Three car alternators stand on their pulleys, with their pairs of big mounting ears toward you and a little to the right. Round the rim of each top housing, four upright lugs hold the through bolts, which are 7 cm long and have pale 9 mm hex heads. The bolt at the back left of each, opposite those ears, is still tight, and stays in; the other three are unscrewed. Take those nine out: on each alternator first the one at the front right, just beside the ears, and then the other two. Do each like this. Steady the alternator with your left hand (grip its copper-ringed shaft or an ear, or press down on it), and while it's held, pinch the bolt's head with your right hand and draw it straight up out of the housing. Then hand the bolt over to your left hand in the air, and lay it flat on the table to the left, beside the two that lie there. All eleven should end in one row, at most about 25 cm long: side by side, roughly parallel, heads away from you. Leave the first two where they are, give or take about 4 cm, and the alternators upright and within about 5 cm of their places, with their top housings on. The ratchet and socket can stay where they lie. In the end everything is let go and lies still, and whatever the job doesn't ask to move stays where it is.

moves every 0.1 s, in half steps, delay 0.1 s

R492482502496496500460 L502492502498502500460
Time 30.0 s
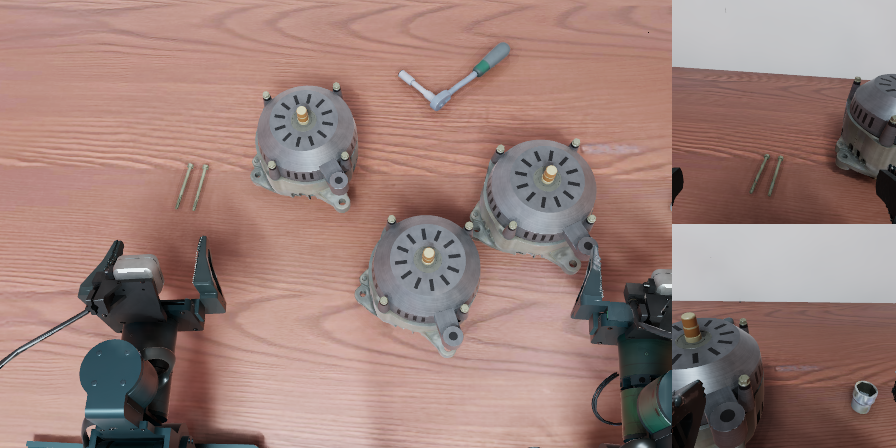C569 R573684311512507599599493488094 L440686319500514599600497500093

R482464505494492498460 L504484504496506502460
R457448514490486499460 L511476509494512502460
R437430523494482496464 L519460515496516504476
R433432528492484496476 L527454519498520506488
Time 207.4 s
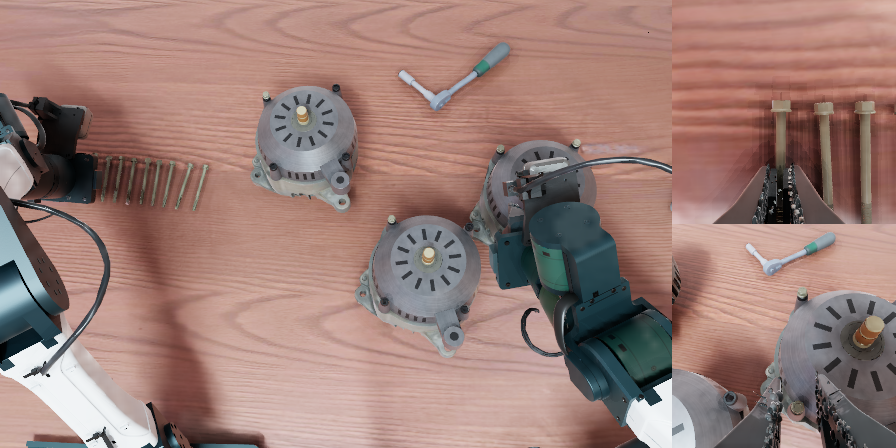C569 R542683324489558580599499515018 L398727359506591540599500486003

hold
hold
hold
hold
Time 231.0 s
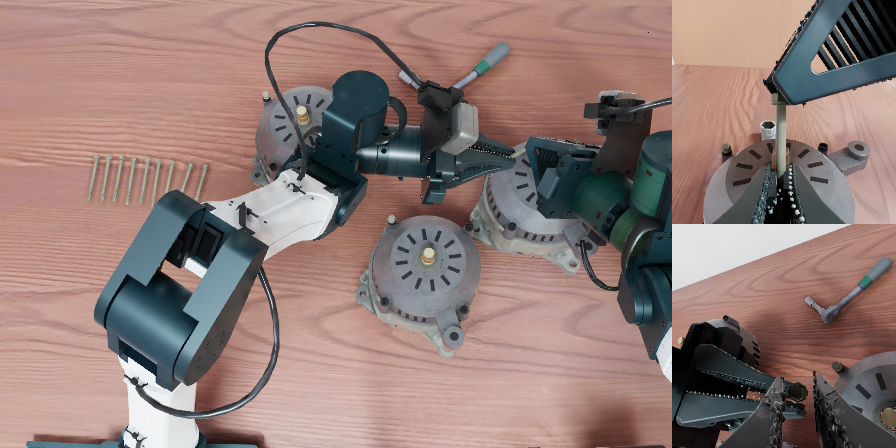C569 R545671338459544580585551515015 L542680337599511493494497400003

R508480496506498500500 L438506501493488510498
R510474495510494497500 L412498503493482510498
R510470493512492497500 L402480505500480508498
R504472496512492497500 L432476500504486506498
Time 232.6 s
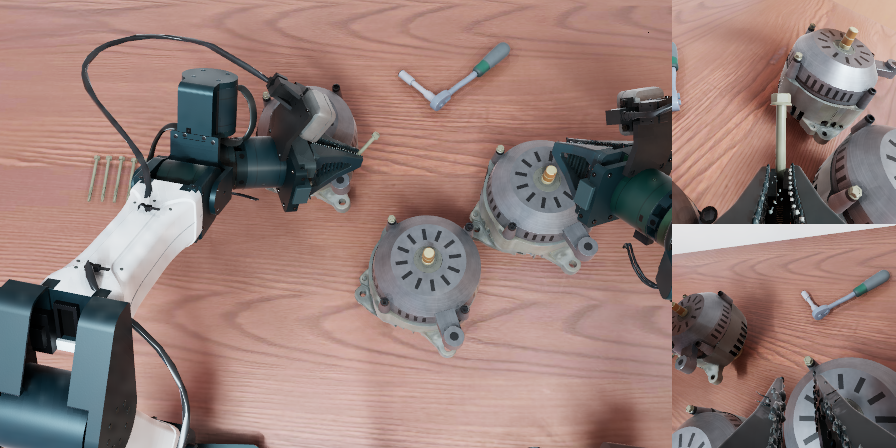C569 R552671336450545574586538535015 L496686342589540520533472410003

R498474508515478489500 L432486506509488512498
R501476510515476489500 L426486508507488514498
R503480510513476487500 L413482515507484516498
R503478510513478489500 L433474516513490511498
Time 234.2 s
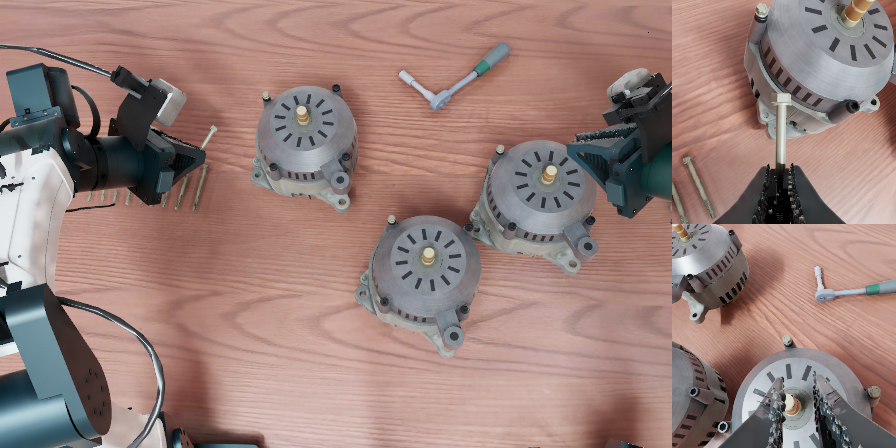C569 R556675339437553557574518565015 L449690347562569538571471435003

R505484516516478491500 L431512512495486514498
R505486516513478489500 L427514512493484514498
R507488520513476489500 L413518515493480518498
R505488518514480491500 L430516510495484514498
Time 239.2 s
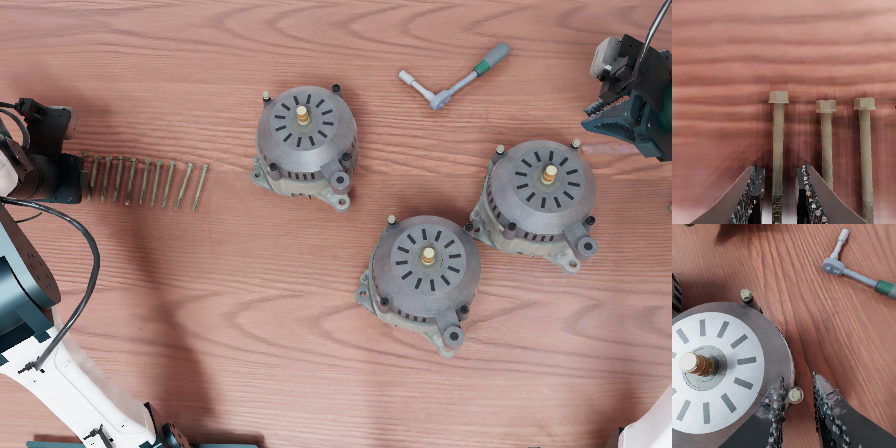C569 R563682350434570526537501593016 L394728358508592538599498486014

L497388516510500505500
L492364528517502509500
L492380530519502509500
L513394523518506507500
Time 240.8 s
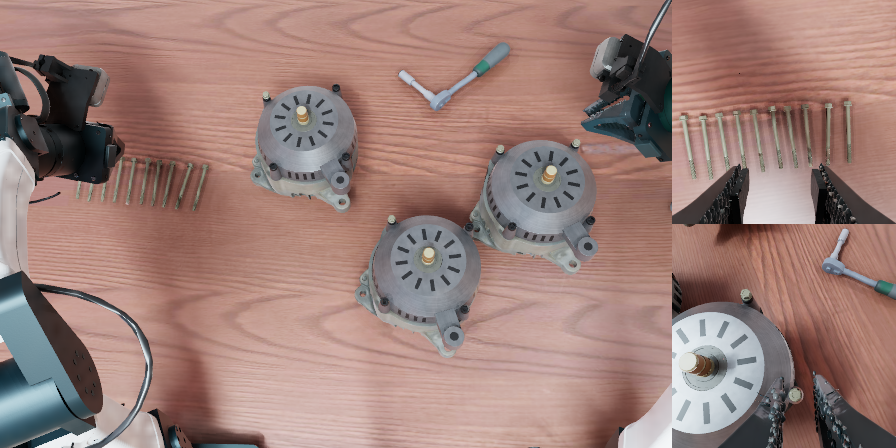C569 R563682350434570526537501593016 L419693354516587547597496474029

L583464485512512495500
L595462483514514495500
L576462490514510497500
L575464488514510495500
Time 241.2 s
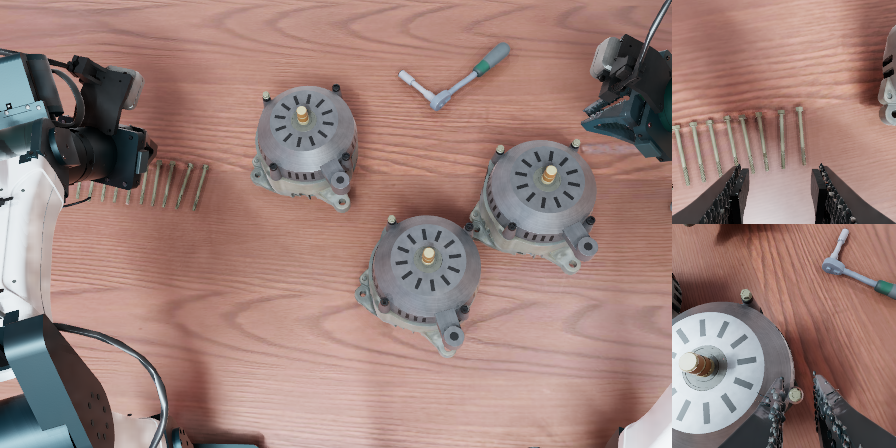C569 R563682350434570526537501593016 L432690351521585549595494469029

L579468488514510495500
L591468483514512495500
L573470486514508495500
L569470484514508497500
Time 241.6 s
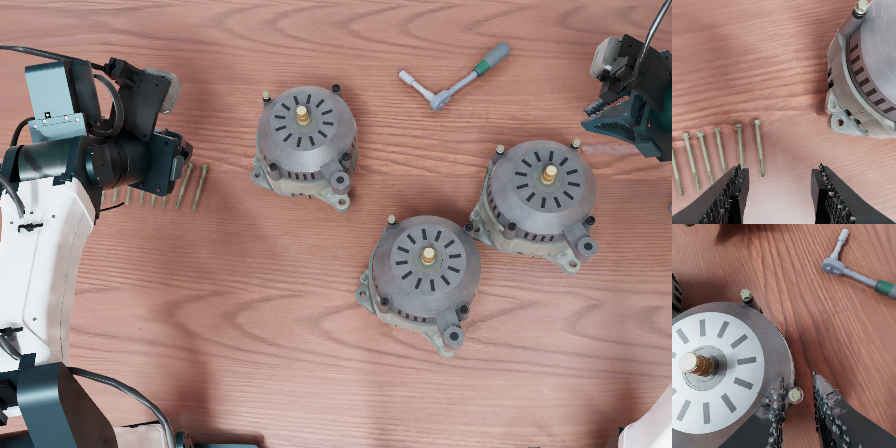C569 R563682350434570526537501593016 L444687349526581552593493463029

L575474482512508497500
L587472479512510497500
L565476484512506497500
L563478485512504499500
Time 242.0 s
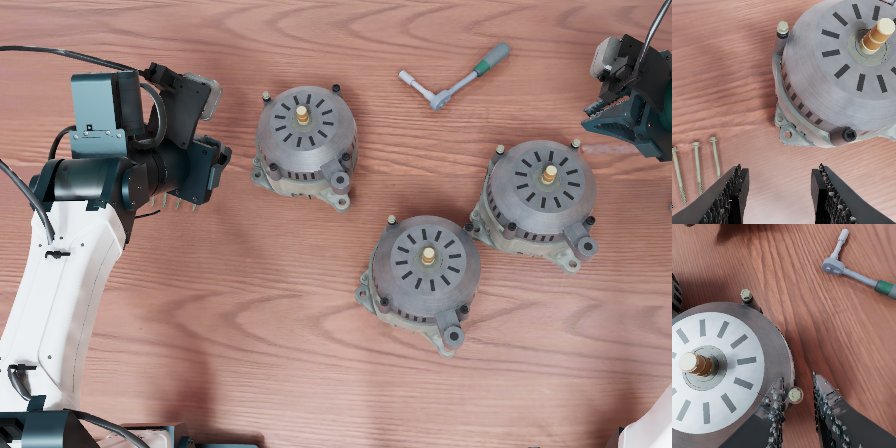C569 R563682350434570526537501593016 L455685346532579553590492457029

L569480482512504499500
L583478477512506499500
L559478483512502499500
L557480483512502497500
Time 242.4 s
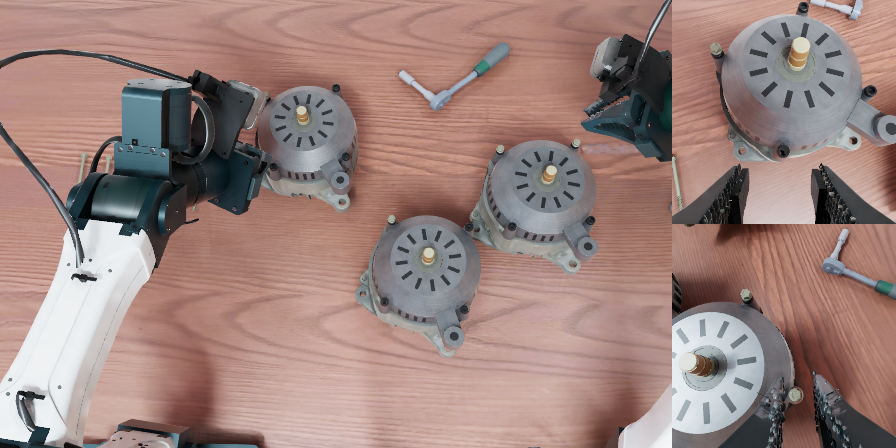C569 R563682350434570526537501593016 L467683343536576554588493452029

L565480482512502497500
L581480478514506497500
L561480483512502499500
L557482483512502499500
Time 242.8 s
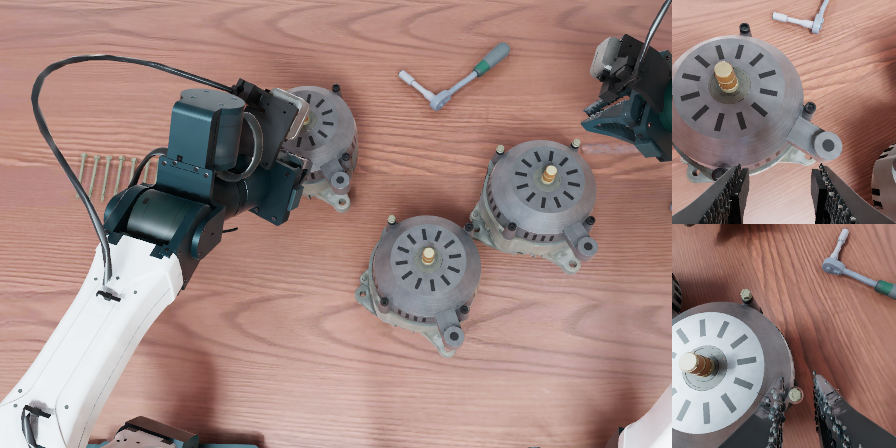C569 R563682350434570526537501593016 L481681340541573555584492447029

R500502500 L563480485514502497500
L577480480514504497500
L557486485512502497500
R500506498 L557488487512500497500
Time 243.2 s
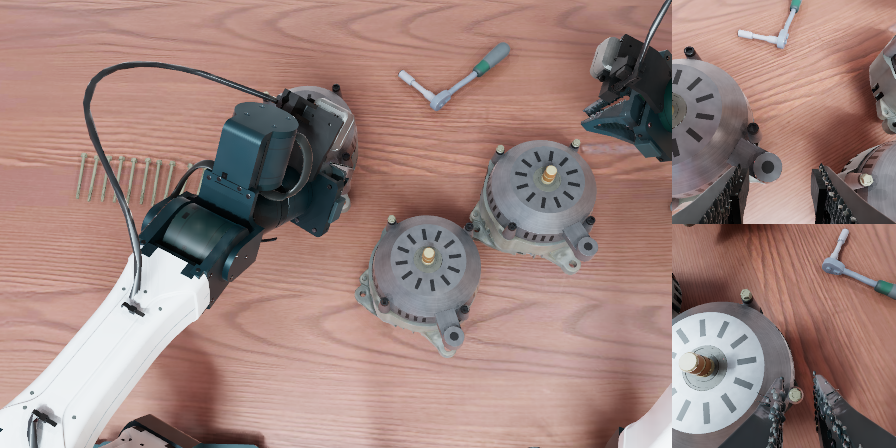C569 R563682350434570526537501593016 L493679336546569556582493443029

R500510498 L563492489512502499500
R500514498 L579496482510504499500
R500514498 L559498489508502500500
R500520496 L562488493512500497500
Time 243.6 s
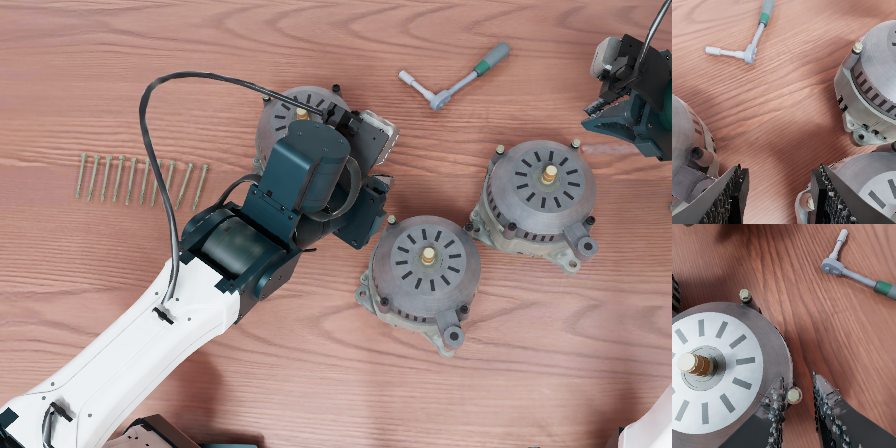C569 R563682350434570527537500593016 L504680333549567556579494439029

R498524494 L570480496516502495500
R498530494 L586480491516506495500
R498526492 L566476496514502495500
R498526492 L570470500516502495500
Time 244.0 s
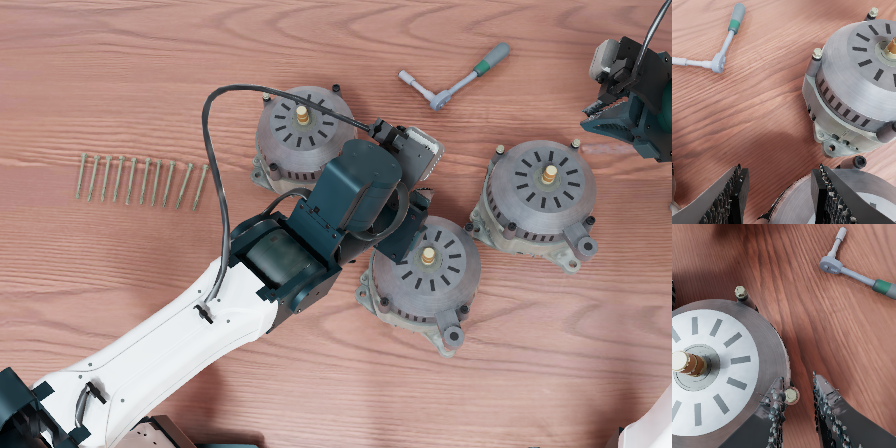C569 R564684351434570527537499593016 L515682330552565556576495435029

R498528492 L578466502518502493500
R498530492 L594470499518506491500
R498526492 L572472498516504493500
R498524492 L572476502516504493500
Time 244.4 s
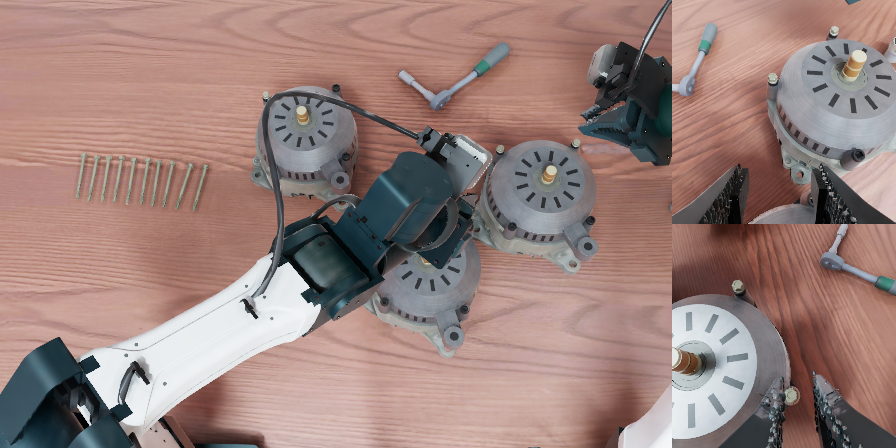C569 R564686351434570527537499593016 L526682329555561556573496432029

R498522492 L574476506516504491500
R498524492 L576478506516504491500
R498522492 L564482505514504493500
R498520492 L554476505514502493500
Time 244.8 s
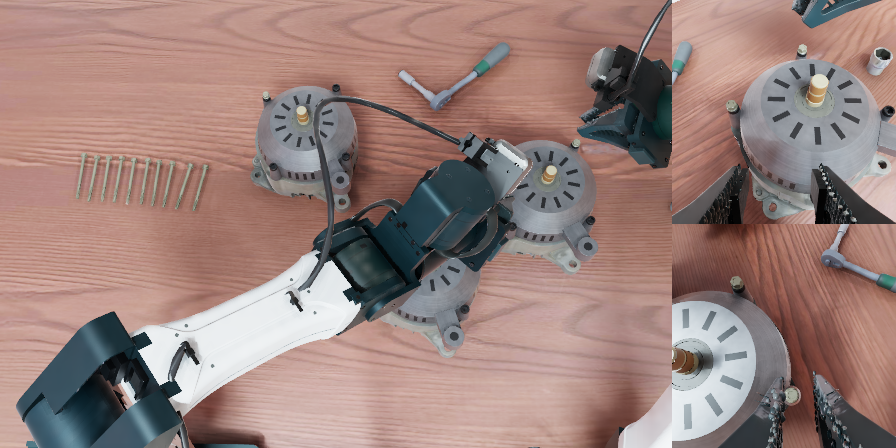C569 R564687351434570527537499593016 L538684329559558556570498429029

R498520492 L546474508512502493500
R498520492 L541476510512502495500
R498518492 L537476510512502495500
R498514494 L534476508512502495500
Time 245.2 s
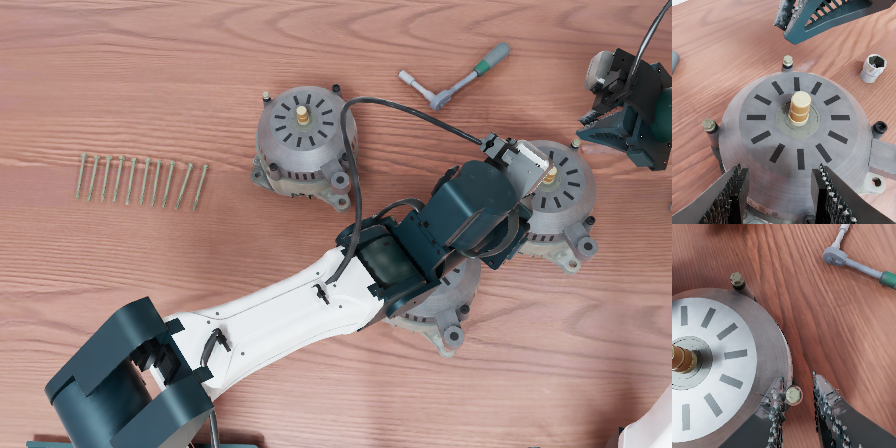C569 R563688350434570527537500593016 L543686330560557556569498428029

R498510496 L532476506512502495500
R498512496 L532476506512504495500
R498508496 L532476506512504495500
R500506498 L530474504512504495500
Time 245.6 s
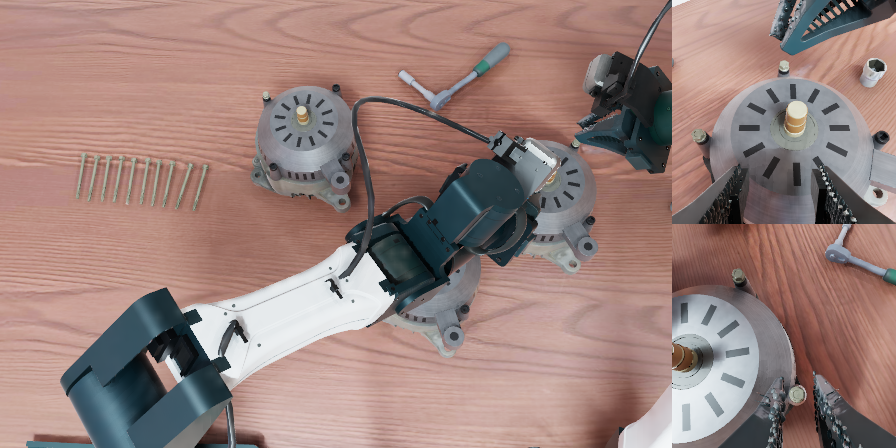C569 R563689350434570526537501593016 L545687332561556556569498428029

L526472503512504495500
L524470499512504497500
L522468499512504497500
L522470499512504497500
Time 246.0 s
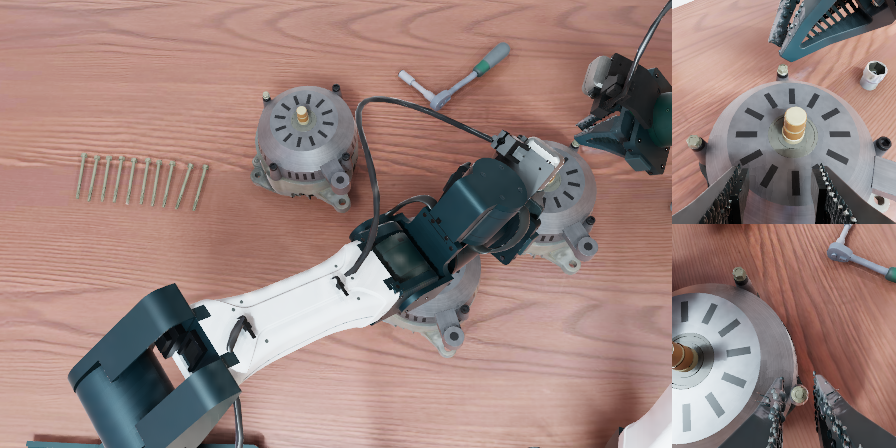C569 R563690350434570526537501593016 L546687332561555557569498428029

L520470499510504497500
L516476499508502498500
L508486502506500500500
L502494502
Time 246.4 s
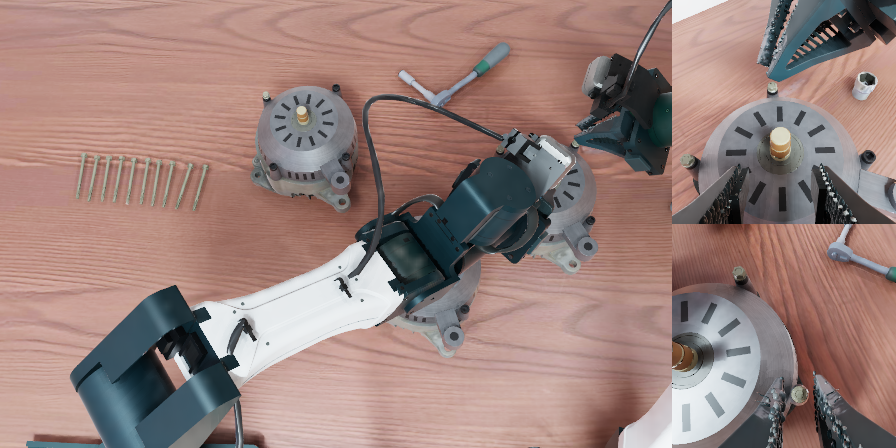C569 R563690350434570526537501593016 L549684332563552557568499426029

hold
hold
hold
hold
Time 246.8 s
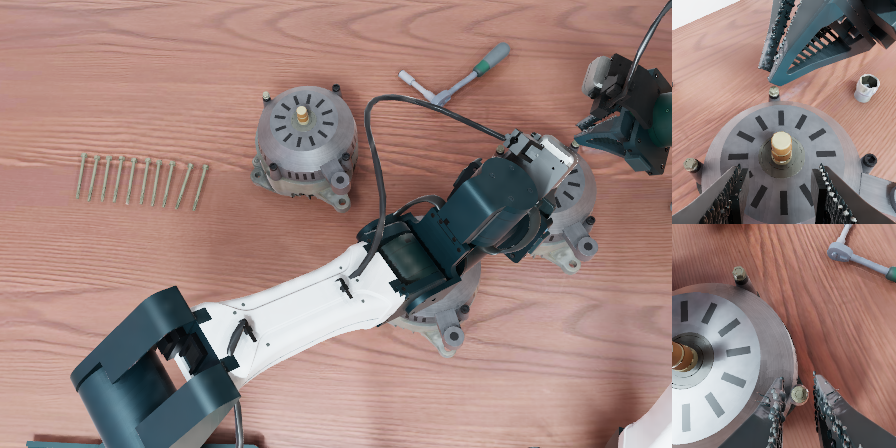C569 R563690350434570526537501593016 L549684332563552558568501427029

hold
R500502500 L506506504
R500506502 L513514511
R500510502 L517520515
R500512502 L517522515
R500510500 L513516513
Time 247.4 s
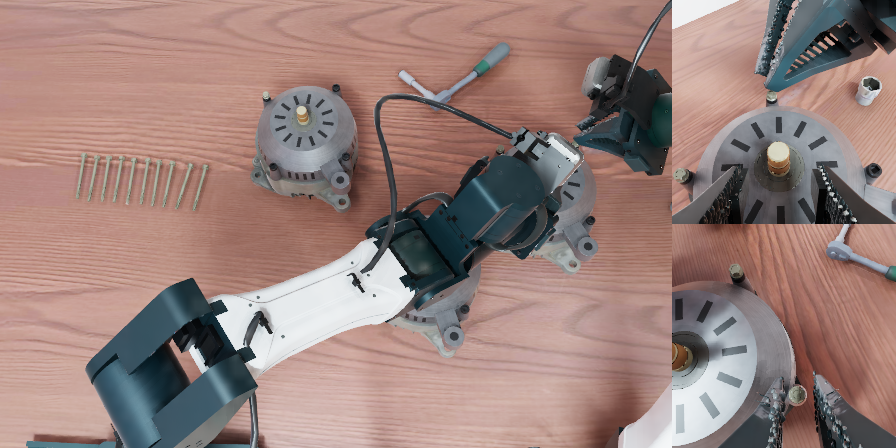C569 R563691350434570526537501593016 L551686334563552558568501427029

R500510500 L509510512
R500510500 L507508512
R500510500 L509508512
R498506498 L505508510
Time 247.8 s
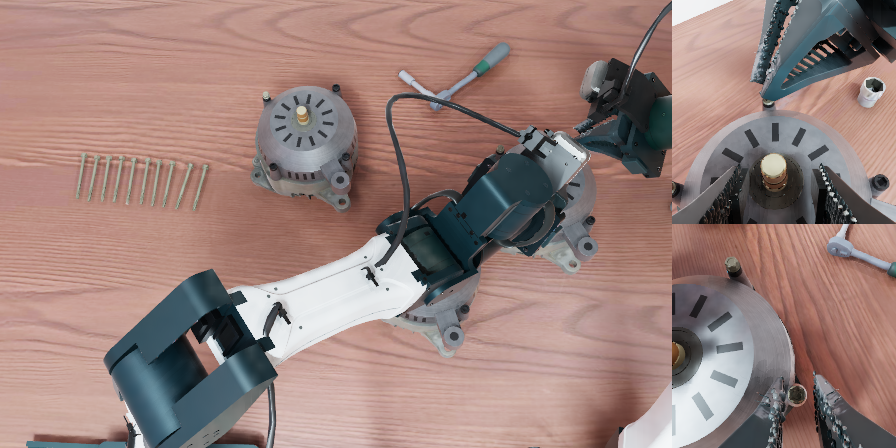C569 R563693350434570526537501593016 L553688335563552558568501427029

R498506498 L503508512
R500508500 L505508512
R500504500 L503506512
L498506508
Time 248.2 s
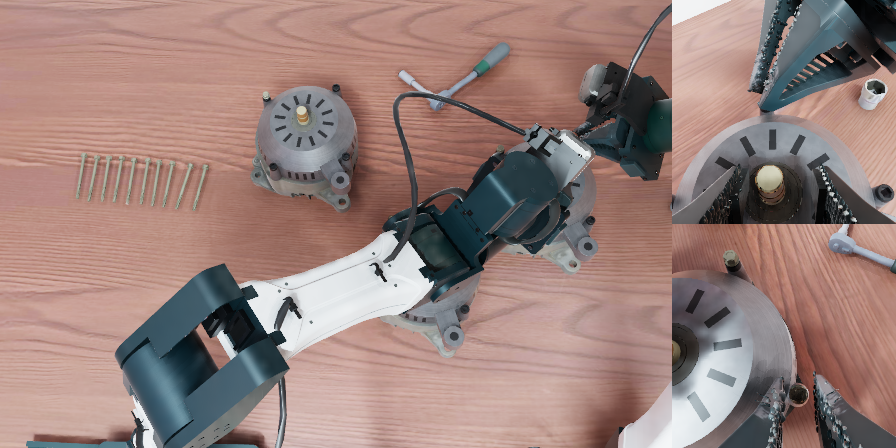C569 R563694350434570526537501593016 L555689336563552558568501427029

L496502506
L496500504
L498500504
L496500506
L498502504
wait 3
L498500502500500500471
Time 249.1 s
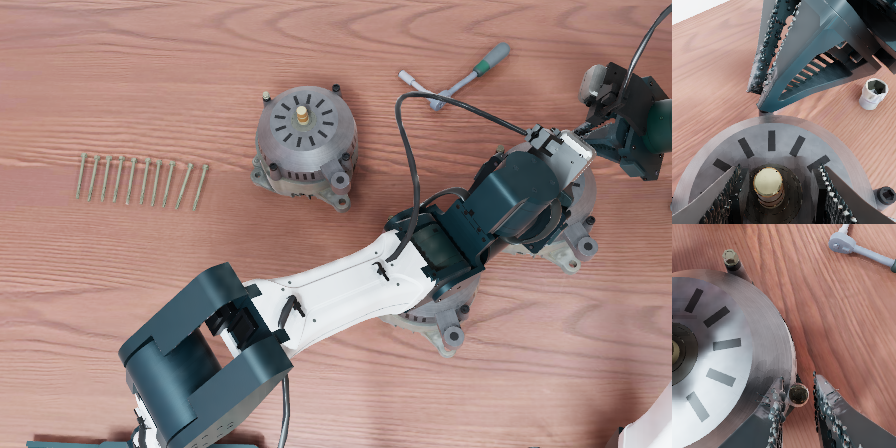C569 R563694350434570526537501593016 L555689336563552558568501426029

L498500502500500500471
L504500496498502498488
L504502494500502500488
L504500494500502500487
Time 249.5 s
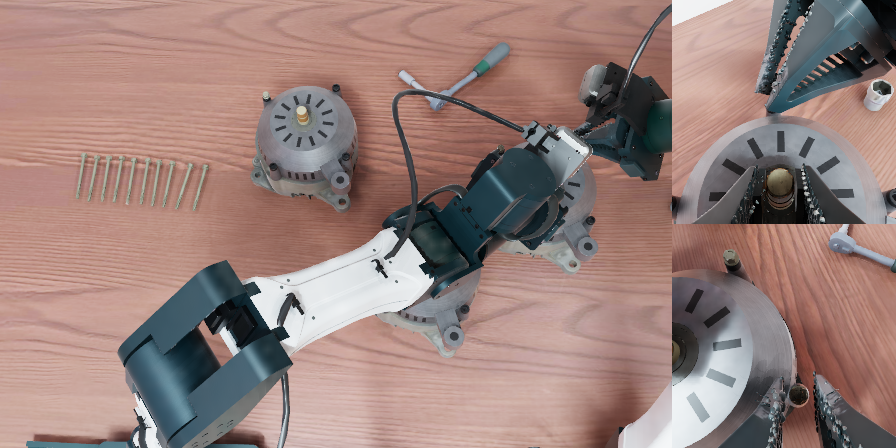C569 R563694350434570526537501593016 L554689338562552559568501427013

R500500500500500500491 L504500494
R500500500500500500491 L504500494
L504500494
L504500494
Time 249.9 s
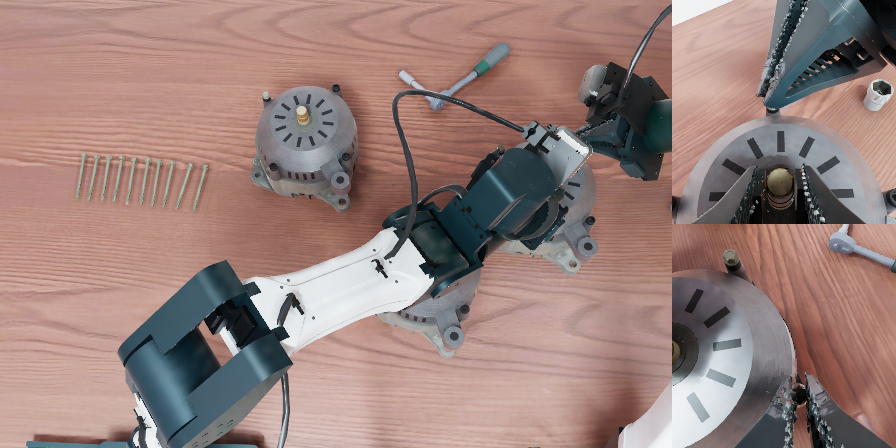C569 R563694350434570526537501593008 L554689338562552559568501427013

L504500494
L504500494
L504500494
L504500494
L504500494
L504500494
L504500494
L504502494
L504500494
L504500494
R500496500 L504500494
R500492502 L504500494
R500484504502500500500 L504500494
R500474504 L504500494
R502462508 L504500494
R503448510506500498500 L504500494
R503440512508500498500 L504500494
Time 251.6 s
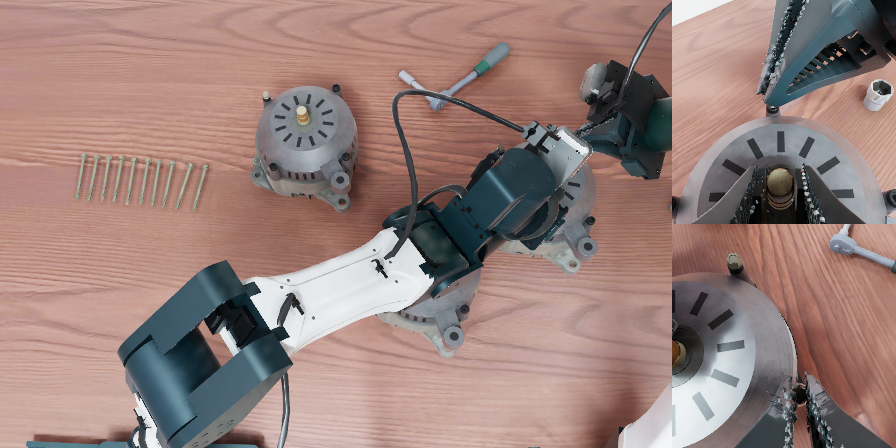C569 R563693350433570525537502593008 L554689338562552559568501427013

R503438512508500498500 L504500494
R503432512508500498500 L504500494
R503430512510500497500 L504500494
R503430512510500497500 L504500494
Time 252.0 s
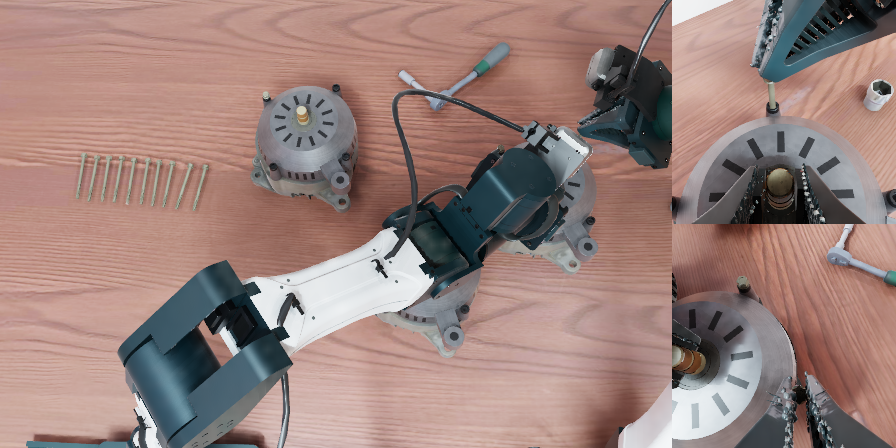C569 R563686350433570525537502593008 L554689338562552559568501427013

R503430510508500498500 L504500494
R503430510508500498500 L504500494
R503434510508500498500 L504500494
R500456506504500500500 L504500494
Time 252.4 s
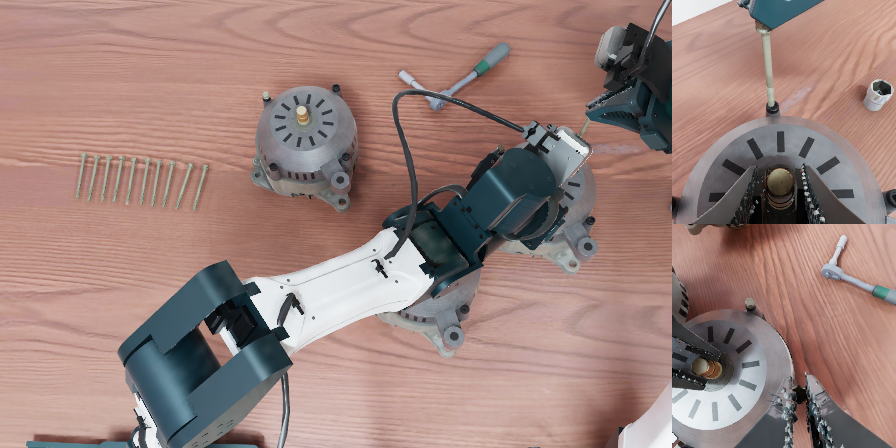C569 R563677350434570526537501593008 L554689338562552559568501427013

R500474500 L504500494
R492474496494504504500 L497490488504504498514
R484466493490506509500 L493478484508504496511
R464458494483510519500 L469464478517500489509
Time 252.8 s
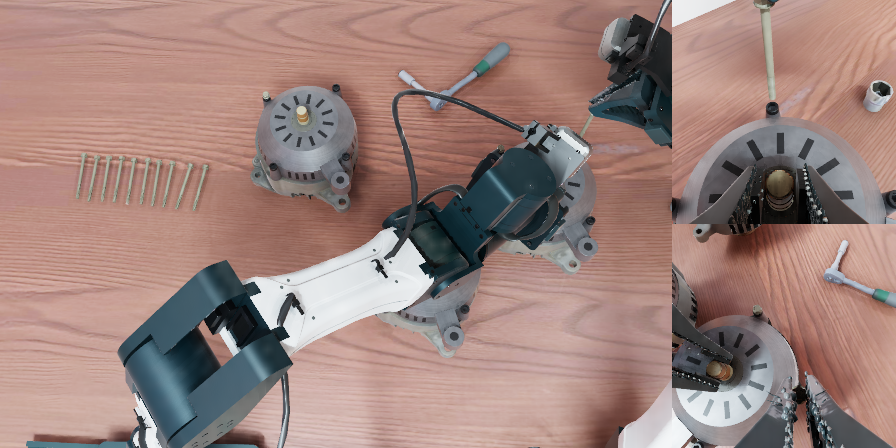C569 R563674349433570525538503593008 L555689338562551559568501427015

R446454495477514527500 L440460469521492485500
R456462500483512523500 L446462473515492489500
R458466500483514523500 L441462485517486487500
R462468500483514523500 L441472489519482485500
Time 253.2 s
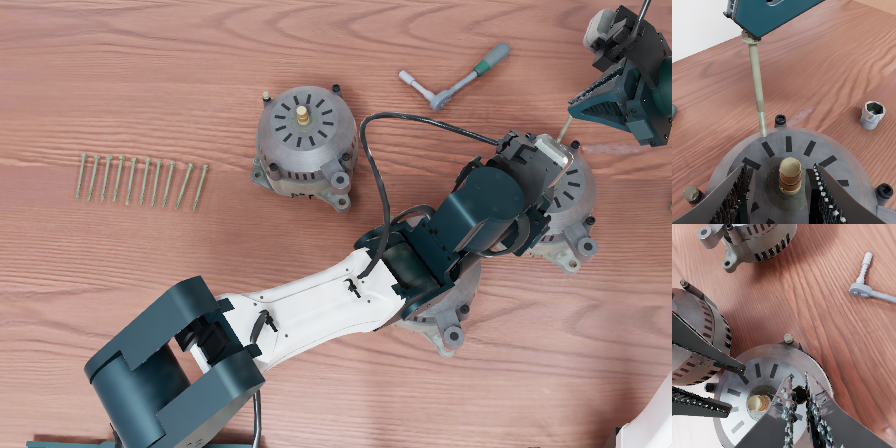C569 R556671347428567519541518590008 L550684336567540563569501427024

R460470496481514525500 L433482490517480487500
R468474496485510519500 L447490491510484493500
R472478494483510519500 L454488494510488495500
R473482491483510517500 L458482498512492493500
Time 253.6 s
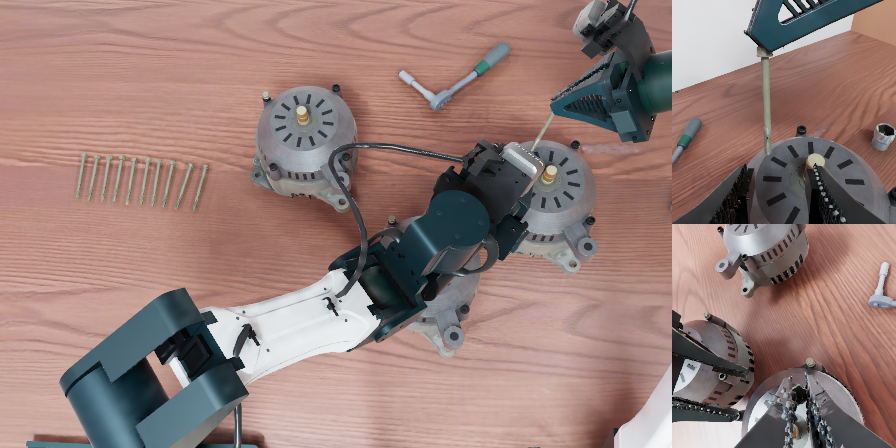C569 R551669347423561518544530585008 L544680335566527571573501432024

R473484491483510517500 L460484496514494493500
R475486491485508517500 L462488498512494495500
R478482493489508515500 L460492500510494495500
R482482495493506512500 L464494500506494498500
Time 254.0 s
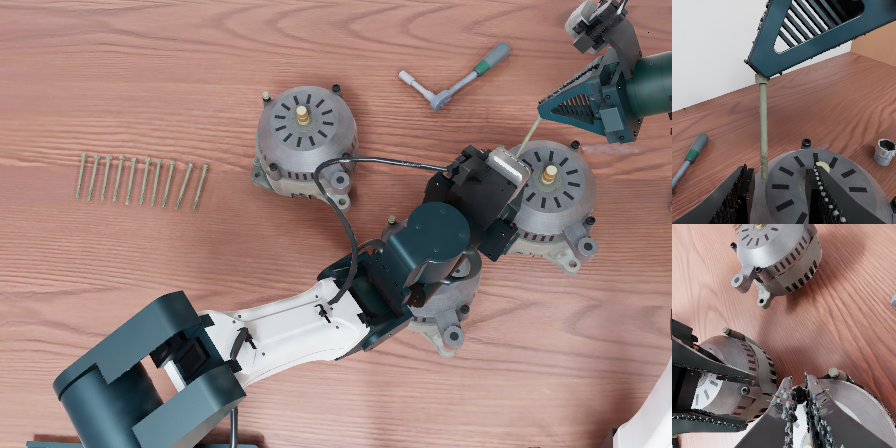C569 R548669346420558515545541579008 L542677335566518572574501432024

R482482495491506513500 L470492500506498500500
R480480493491506513500 L476488501508502500500
R484482495493506510500 L478488499506504500500
R488482495496504508500 L482496495
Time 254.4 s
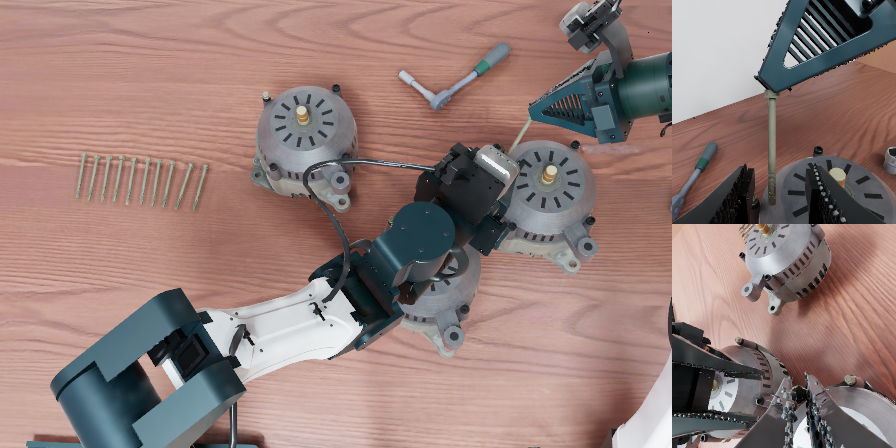C569 R545669346417554514545550574008 L539676337566513574574503433024

R494480496500502506500 L483498491
R496480496 L485498489
R496480496 L483498491
R496480496 L483498491
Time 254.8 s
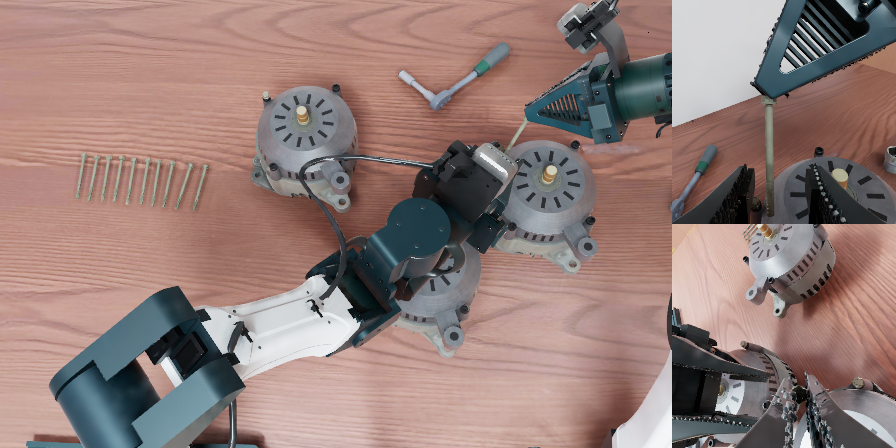C569 R544669346416553513545552573008 L539676337567513573573504432024

R498482496 L488496495
R498484496 L492498496
R500486498 L496500498
R500486498
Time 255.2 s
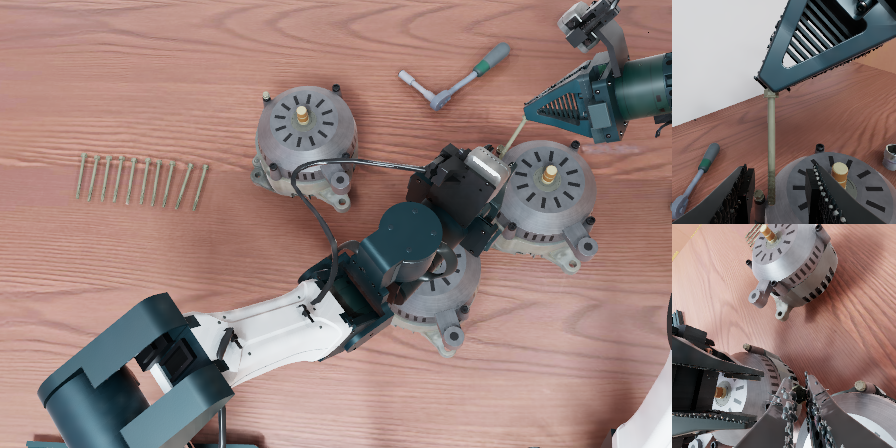C569 R544668346416552514544553573008 L537675336567513573573504432024

R500488498
R500492500
R500496500
hold
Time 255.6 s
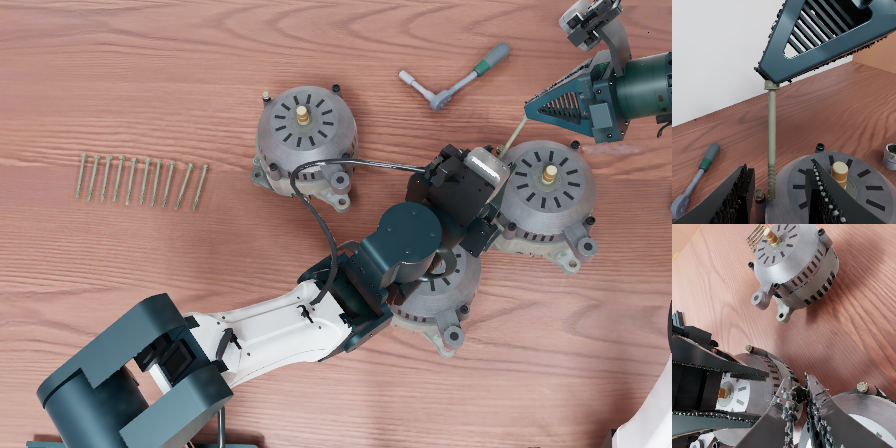C569 R544667346416552514544552573008 L537675336567513573573504432024

hold
L505502512
L509504522
L518504531
L528506537
L532506532
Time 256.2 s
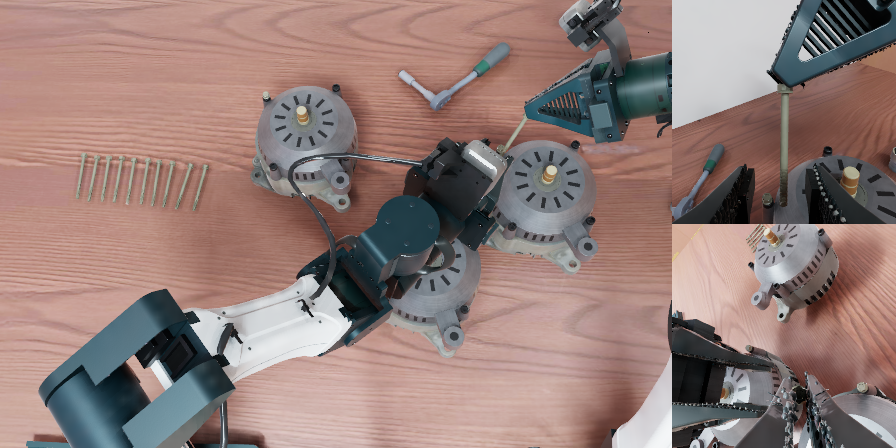C569 R544667346416552514544552573008 L537675338566513574574504433024

L529508526
L525506519
L523506515
L519508511
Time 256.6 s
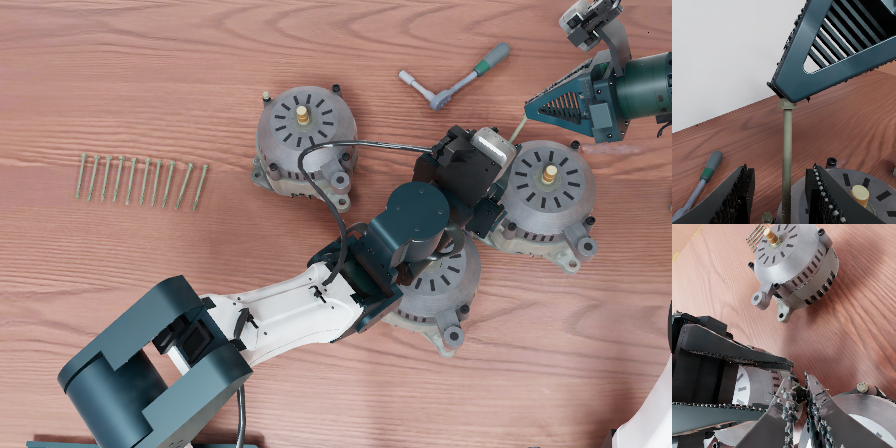C569 R544667346416552514544552573008 L539675341567512573574504432024

L517508511
L515510509
L515508509
L515508509
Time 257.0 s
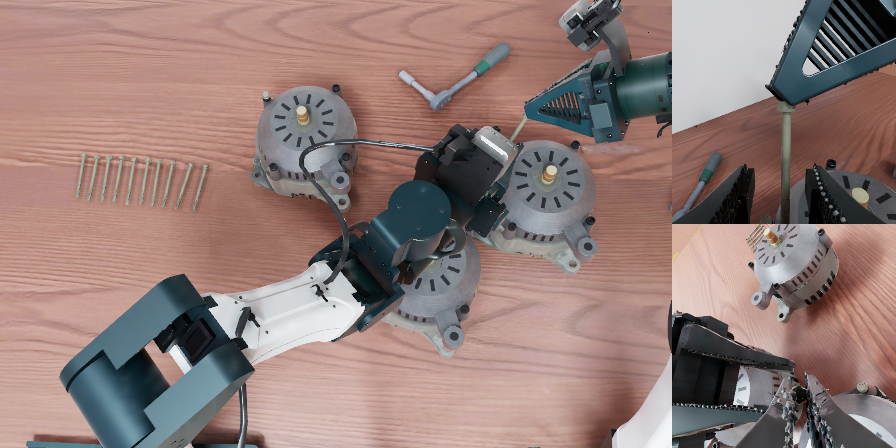C569 R544667346416552514544552573008 L540675342567512573574504432024

L510508507
L506506504498500500476
L502502502498500500476
L502500500500500500494
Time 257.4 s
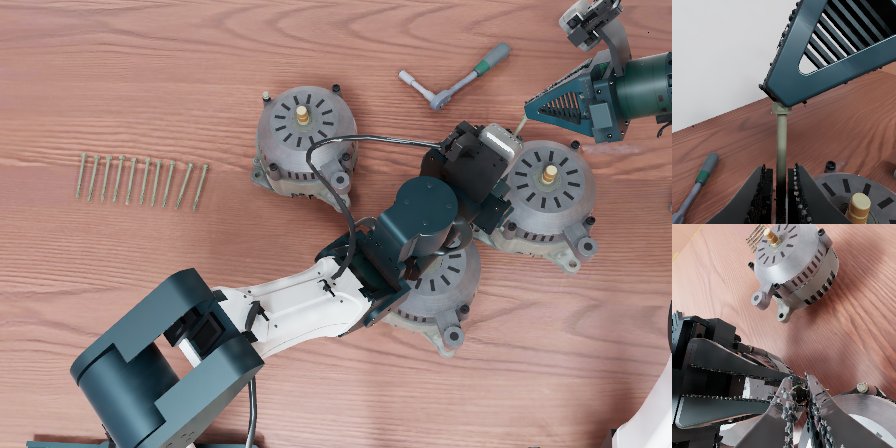C569 R544667346416552514544552573008 L541676342567513573573504432005

L500500502
hold
hold
R500500500500500500511
R500500500500500500511
